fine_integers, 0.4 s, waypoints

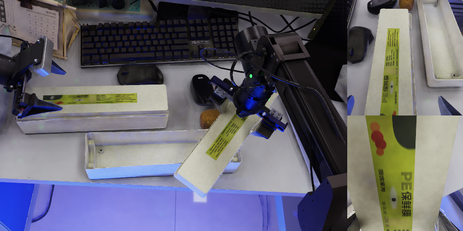R 396 -226 136, 7 4 -100, -63 -77 -8, 70. L 471 150 144, 1 -82 -58, -100 -2 2, 85. Camera 9 -11 848, 49 -10 -87, -5 -100 8
39609,-22602,13559,-28990,10323,-736,6999,47079,15034,14409,16689,-16203,8474,8502

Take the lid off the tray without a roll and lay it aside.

40993,-29036,13486,-30687,4025,-990,2879,47078,15035,14400,16702,-16199,8482,8526
